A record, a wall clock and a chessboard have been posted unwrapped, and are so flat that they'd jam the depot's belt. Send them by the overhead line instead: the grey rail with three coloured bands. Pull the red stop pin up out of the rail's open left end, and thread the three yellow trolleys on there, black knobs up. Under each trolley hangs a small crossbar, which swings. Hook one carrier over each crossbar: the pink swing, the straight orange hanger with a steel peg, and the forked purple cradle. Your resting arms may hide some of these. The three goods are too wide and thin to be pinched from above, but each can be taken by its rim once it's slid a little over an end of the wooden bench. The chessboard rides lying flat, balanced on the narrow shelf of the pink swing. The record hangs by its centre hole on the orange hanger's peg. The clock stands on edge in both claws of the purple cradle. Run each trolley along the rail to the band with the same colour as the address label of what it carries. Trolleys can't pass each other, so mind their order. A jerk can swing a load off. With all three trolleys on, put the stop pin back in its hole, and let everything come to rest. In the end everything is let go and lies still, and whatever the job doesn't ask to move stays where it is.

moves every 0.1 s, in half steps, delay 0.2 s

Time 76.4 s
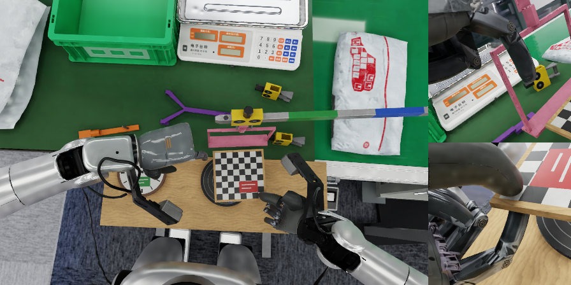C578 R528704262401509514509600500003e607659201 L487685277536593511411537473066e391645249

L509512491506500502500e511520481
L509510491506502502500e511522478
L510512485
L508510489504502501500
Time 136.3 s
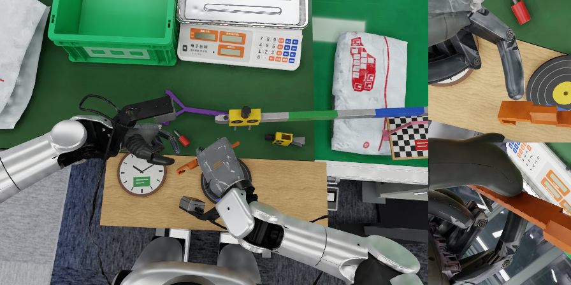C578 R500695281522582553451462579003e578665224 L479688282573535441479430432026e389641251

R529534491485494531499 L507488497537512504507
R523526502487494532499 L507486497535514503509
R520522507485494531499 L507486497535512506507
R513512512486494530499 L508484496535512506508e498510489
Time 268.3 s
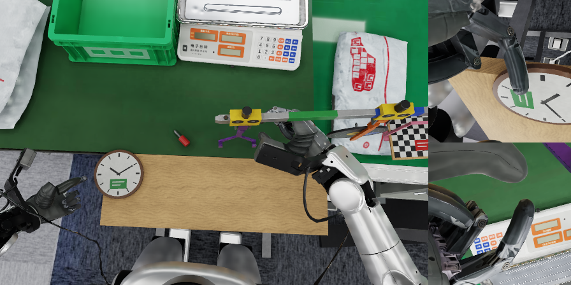C578 R526676295424565508506495600018e589668208 L419713272590502543507401489036e372649196

L507514490485484487500
L505512493488488489500
L503506495495494494500
L504502498e513506492
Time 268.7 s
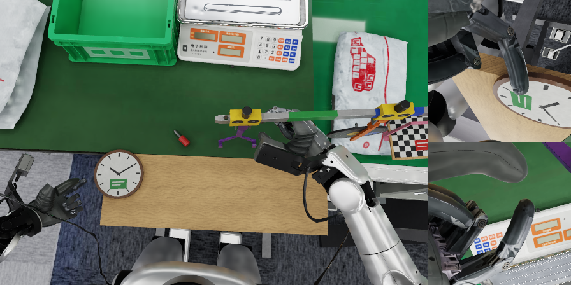C578 R526676295424565508506495600018e589668208 L418715271586501552501400499036e377651192

Le511506495
L507502497
L504502498
hold
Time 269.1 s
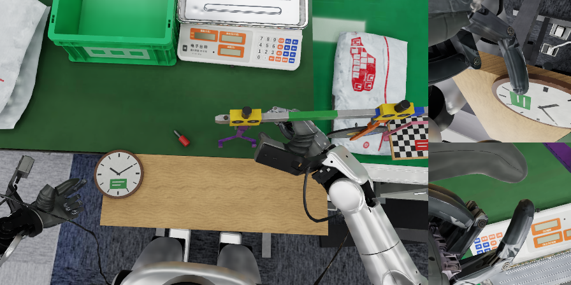C578 R526676295424565508506495600018e589668208 L418715271584500554500400500036e378652191

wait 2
L506526502
L512546501
L513548502
L508526506
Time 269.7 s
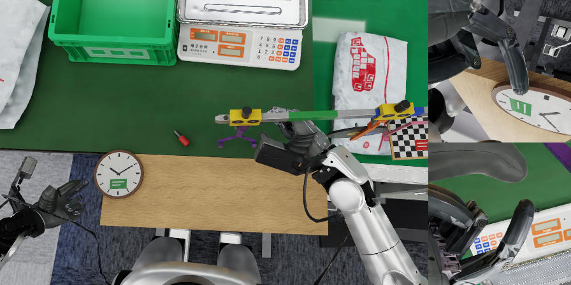C578 R526676295424565508506495600018e589668208 L418719270585500553500400500036e380653192

L513518509500500500495e527516510
L517518510500500500495e530518509
L522516511
L514508508
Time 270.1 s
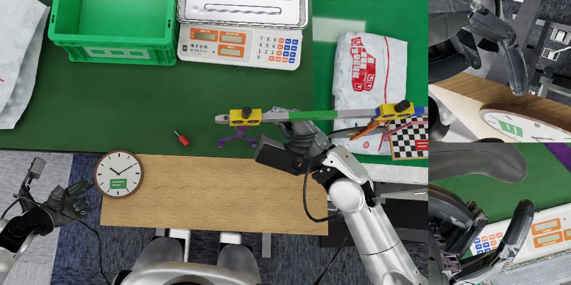C578 R526676295424565508506495600018e589668208 L420725271585501553500400501032e385657195

L511502508
L511502505
L513502507
L511500508
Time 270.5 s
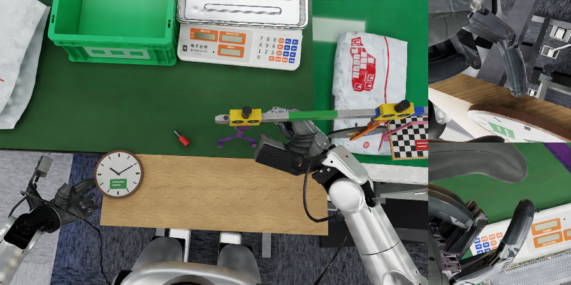C578 R526676295424565508506495600018e589668208 L423726272585500553499400501031e388659197

L511500508
L511500508
L508500506
hold
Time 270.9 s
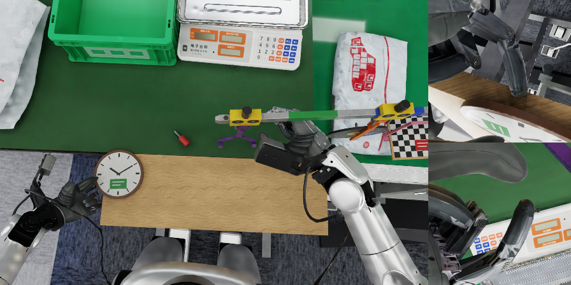C578 R526676295424565508506495600018e589668208 L425727274585500553499400501031e389659198

hold
hold
L500500500502500501471
L500500500500500500471
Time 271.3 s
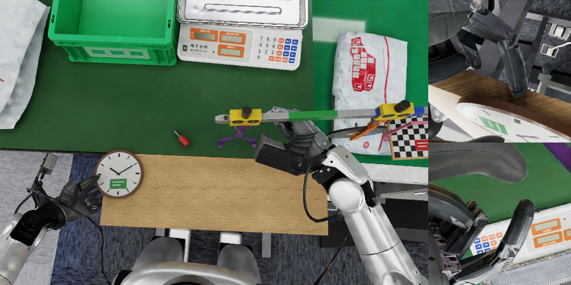C578 R526676295424565508506495600018e589668208 L426727274585500553499400501031e389659198

hold
hold
hold
hold
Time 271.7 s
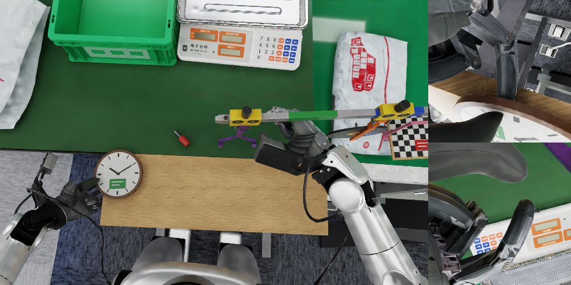C578 R526676295424565508506495600018e589668208 L426727274585500553499400500005e389659198

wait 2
L500482500
L500464500
L497454500
L496454499
L496472499
L497490498
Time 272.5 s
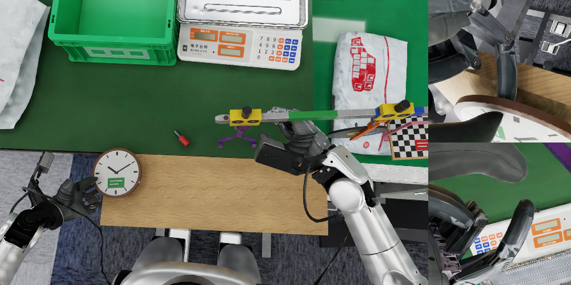C578 R526676295424565508506495600018e589668208 L426720274585500553499400501005e387658195

hold
hold
hold
hold
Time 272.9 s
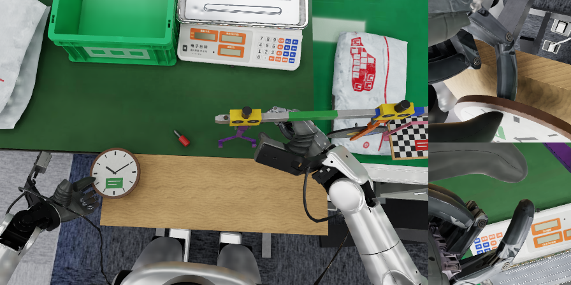C578 R526676295424565508506495600018e589668208 L426718274585500553499400501005e386657193

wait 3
L510482507516506509499
L521464512529510518499
L532458510530514519499
L533464506530514519499
L533466506532514520499
L537466504530514519499
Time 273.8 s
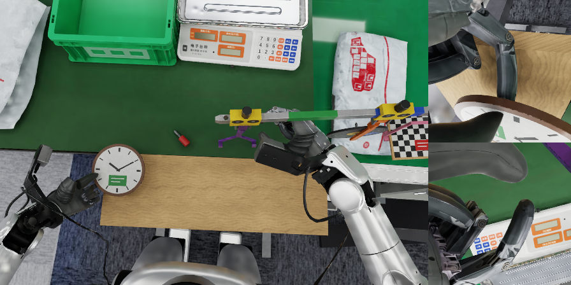C578 R526676295424565508506495600018e589668208 L430711276588501547511402482005e385656192

L539468504530514519499
L540470502530514519499e494498508
R501514481512496494500 L545470503530516519499e495500511
R500530463523490485500 L544468507532516520499
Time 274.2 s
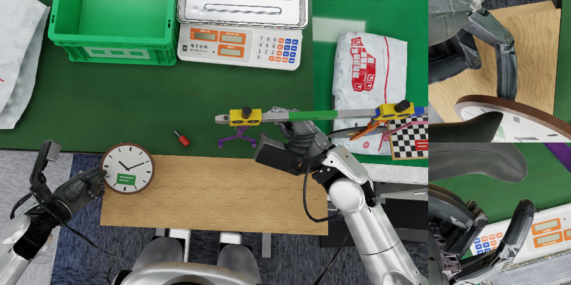C578 R526676295424565508506495600018e589668207 L438705277592505538522411459005e385656192

R500536451524486480510 L550466506533516516499
R502530452524488480510 L555466505533516516499
R502524452526488481517 L560468506533516516499
R500522451524486483514 L564468507532516513499
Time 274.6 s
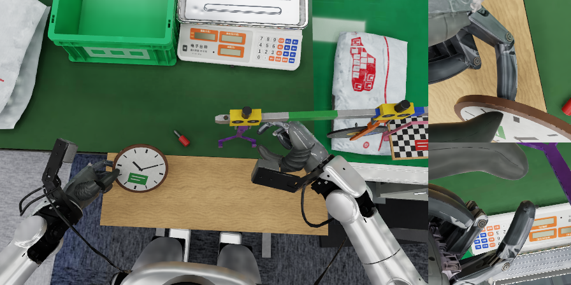C578 R526681288431571514498479598023e592667203 L447699277595511529528427438005e385657194

R500518451524488483518 L567468506533516512499
R500516451526488481513 L570468508533516512499
R502510467515492489508 L544480507520510507499
R502510470513492489513 L544482507521508505499
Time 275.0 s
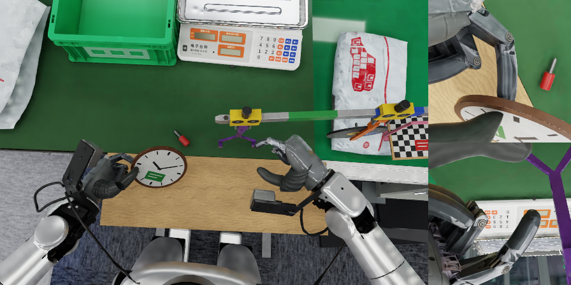C578 R526684279439576523486461591043e596666198 L460693278596516521526447419005e388659198

R500512463519490487513 L560480506527510510499
R499512467515492489508 L555482505521510505499
R499512470515492489511 L553482508521508505499
R500512466519490487511 L563484508527510510499
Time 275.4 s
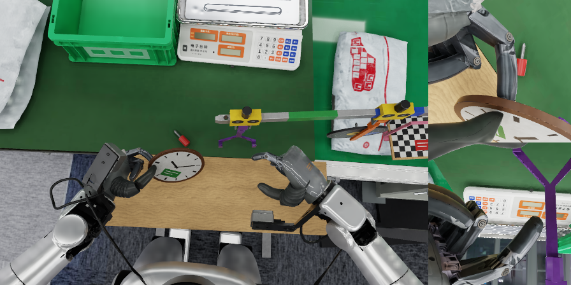C578 R526687273444577529477452585056e599665195 L470689278597519517523463410005e393661202

R500514468515492489506 L559482507523508506499
R499518470515492489500 L557484509523508506499
R496522468519490487500 L567486509529510508499
R497520473514492488500 L557486509523508506499
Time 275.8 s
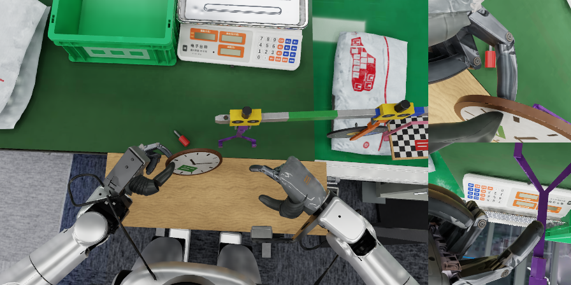C578 R525689267448578536468444576065e600664192 L480687279596523514519479404005e399663206

R500510486505496493500 L558488512523506509499
R502502497 L562490513528506513499
L552488510521504508499
L542492510519504508499
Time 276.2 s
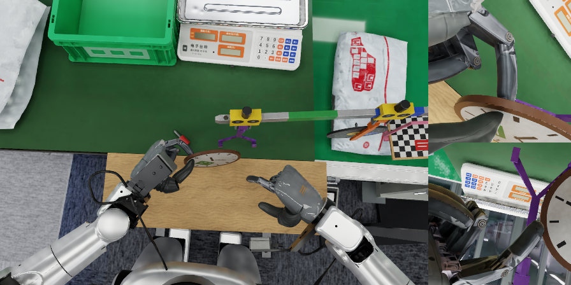C578 R525692263452578539461441570065e601664190 L492685281595528513515498401005e406664211

L539498508521504512499
L539494508519504511499e540502506
L530494507514502508499e534502497
L526498501510502507499
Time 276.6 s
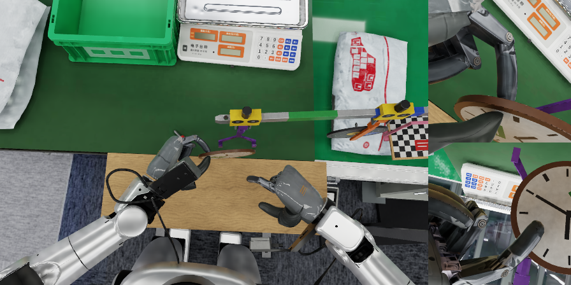C578 R525692263452578539461441570065e601663190 L500685283593534516512514402005e413665216

L522502501509502509499
Re502498501 L512498504507502505499e509498509
L512498504505502503499
Re502498501 L509500501e503498510
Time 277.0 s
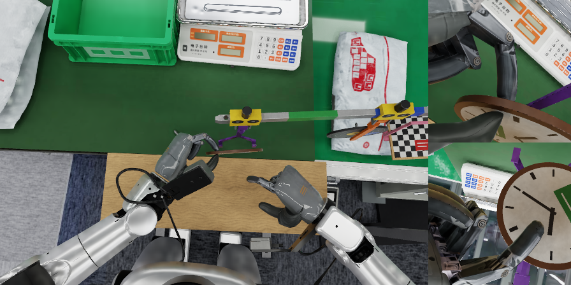C578 R525692263452578539461441570065e601663190 L504685284591538517509521403005e417665216

L512498501505500503499
Re502500501 L506500502e502498511
L510500503504502505499
Re502500501 L507502505e500498514
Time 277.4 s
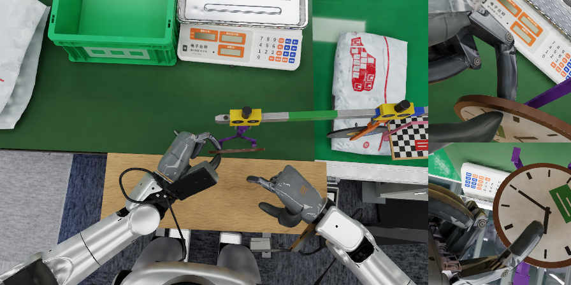C578 R525692263452578539461440570065e602663191 L505684284590539518509524403005e418664218

L507502505507500505499
Re502500501 L505502503e501498508
L510500500505502503499
L509500501
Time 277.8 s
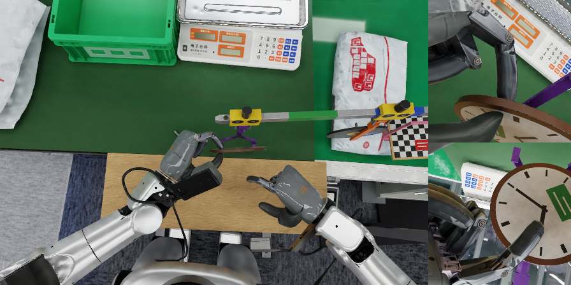C578 R525692263452578539461440570065e602663191 L506685284589541519508527404005e418664220

L506500502
L504498501
hold
hold
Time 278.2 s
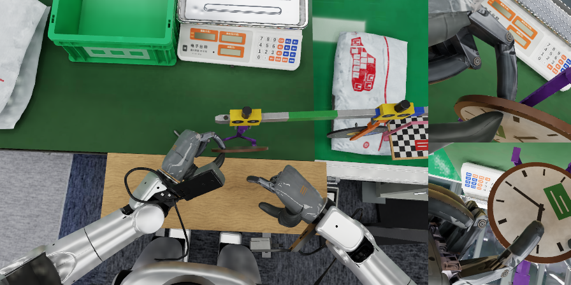C578 R525692263452578539461440570065e602663191 L507685284589542519507529405005e419664221

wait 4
L499500504
L500500510497500500499
L500498514496502499499
L498498513
L497498510
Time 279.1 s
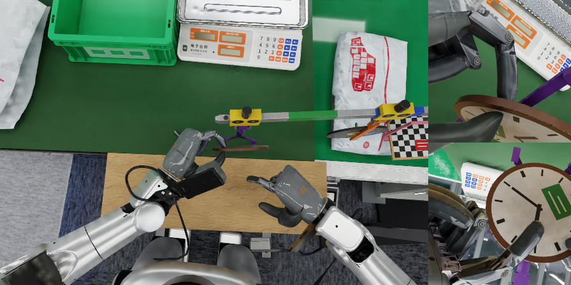C578 R525692263452578539461440570065e602663191 L508685285589542518506528404005e419664222

L499500512497502500499
L498500513
L498498513498502499499
L497500510497502498499
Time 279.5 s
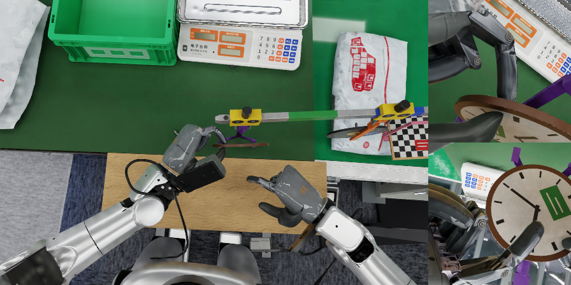C578 R525692263452578539461440570065e602663191 L508685288589543516505526404005e419663223

L499502512496502499499
Re498500499 L500502507e499498509
L500500507
L498506506496500499499
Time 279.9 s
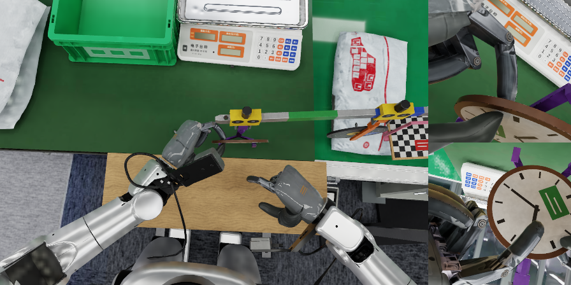C578 R525692263452578539461440570065e602663191 L508685290589543514504524403005e419663225

Re498500499 L497506505e499498504
L499506504
L500508503496500499499
L500506503
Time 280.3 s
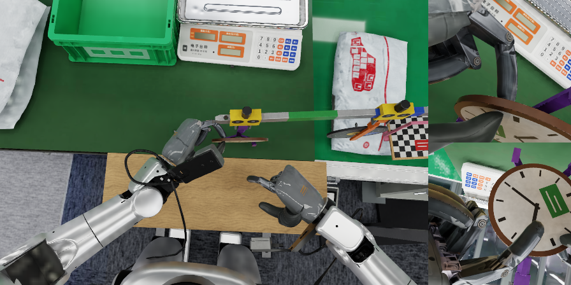C578 R525692263452578539461440570065e602663191 L507686291589543513504522403005e419662226

Re500500500 Le498498506
L499504504496500499499
L497508508493500500499
L495508507493500500499
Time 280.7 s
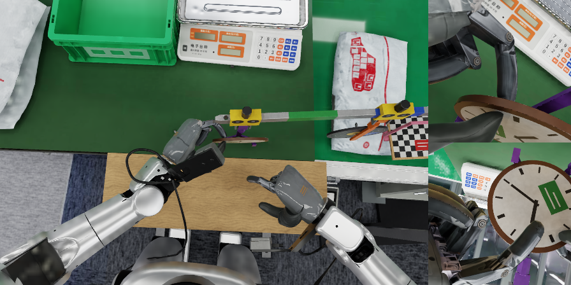C578 R525692263452578539461440570065e602663191 L508687291590542512504520402005e420662227

L497506508490500500499
L499506509487500501499
L498504513486500500499
L499502512486500500499
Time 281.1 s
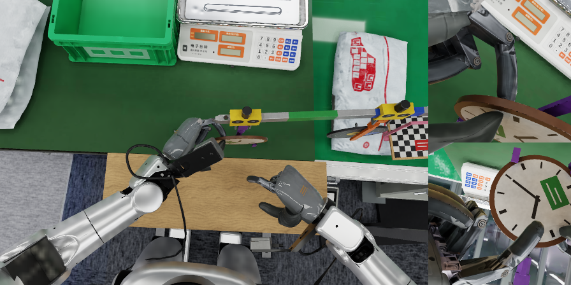C578 R525692263452578539461440570065e602663191 L507689292590544509504513401005e420662228

L501502513486500500499
L501502513484500498499
L500500507491500499499
hold
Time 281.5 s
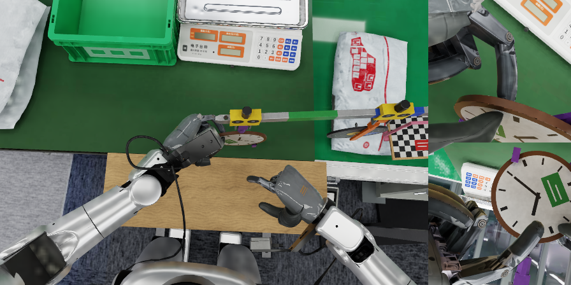C578 R525692263452578539461440570065e602663191 L507690294590544505504502400005e420661230

hold
hold
L500500500500500500524
L500500500500500500524
L500500500500500500516
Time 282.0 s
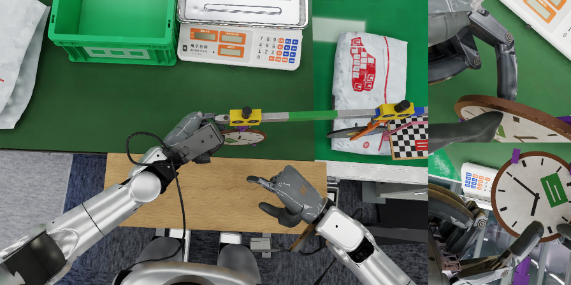C578 R525692263452578539461440570065e602663191 L507690295590544504504500400006e420661230

hold
hold
hold
hold
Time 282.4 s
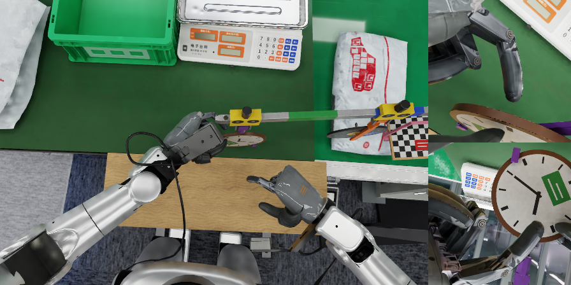C578 R525692263452578539461440570065e602663191 L507690295590544504504500400021e420661230

hold
hold
hold
hold
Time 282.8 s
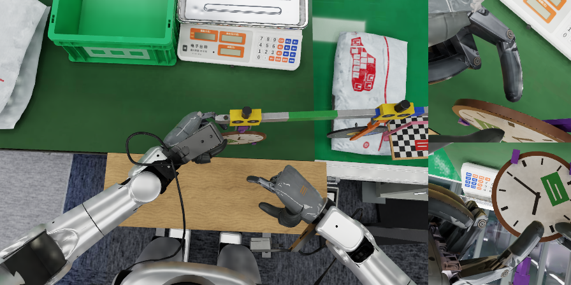C578 R525692263452578539461440570065e602663191 L507690295590544504504500400021e420661230

hold
hold
hold
hold
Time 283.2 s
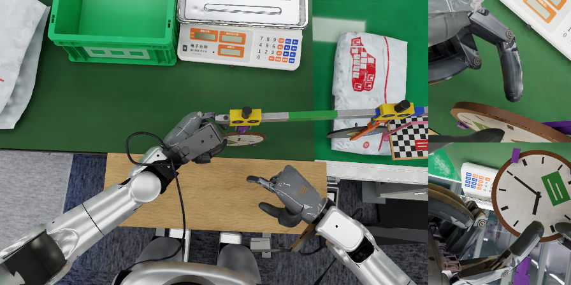C578 R525692263452578539461440570065e602663191 L507690295590544504504500400021e420661230

hold
hold
hold
hold
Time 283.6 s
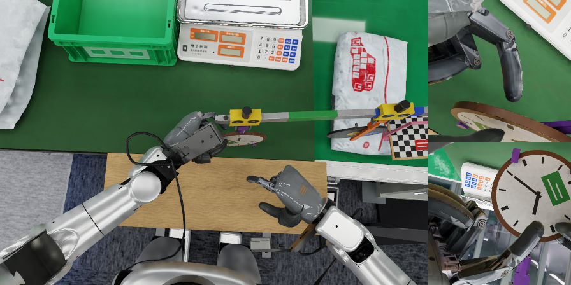C578 R525692263452578539461440570065e602663191 L507690295590544504504500400021e420661230

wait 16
R499472509497506500500 L487494501
R498444520494512501500 L476488500
R497428525493512503500 L466490500
R498452516496506502500 L474496499
R496452517499506502486 L471492499
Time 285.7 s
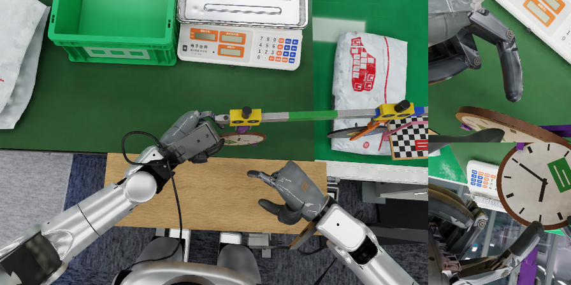C578 R524685265454580539465443575065e602663191 L505688295590544504504500400021e417661230

R492442521494510501486 L462486498
R489426526496510502493 L453484501
R490448517499506502500 L466492500
R489450519500506503484 L477506501501506508500
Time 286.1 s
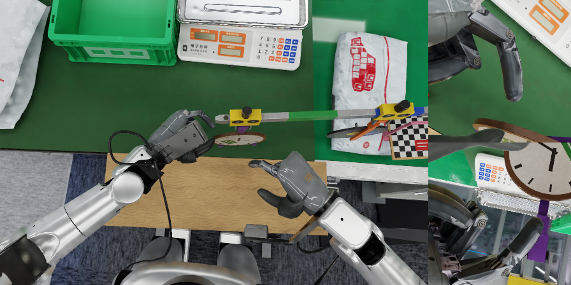C578 R523674269456581538470446579054e603663194 L499685295590544504504500400021e412661229

R484442523496510502484 L483516500504510515500
R480426528498510503494 L479516505506512519500
R484446518499506504500 L485510504503508512500
R485448521499506502484 L487510505505508513500
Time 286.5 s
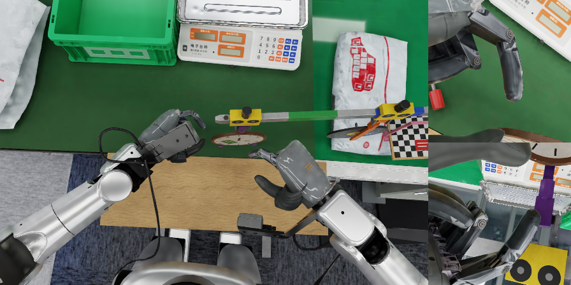C578 R521664273458582538475449582037e600664198 L495686294587550500499502400021e407661230

R479444526496510502483 L488516503506512516500
R475426531499512504494 L484520506506514519500
R480448520498506503500 L487514505505508513500
R480450525498508503486 L488514506505508513505
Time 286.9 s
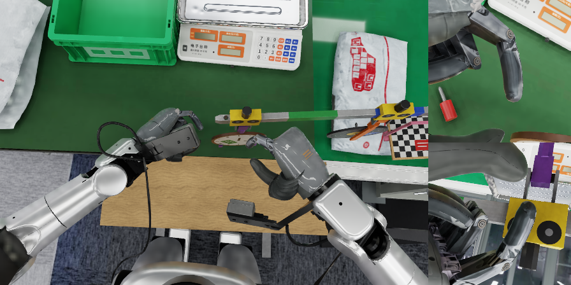C578 R518653278460583539481451585020e594666206 L493689294581558495491504401021e404659233

R474448536496512502485 L487520505506512519505
R467434540498512503500 L483520507508514520500
R477454528498508503506 L485512507505508513500
R476474537497510505500e430502526 L485518507506512519505
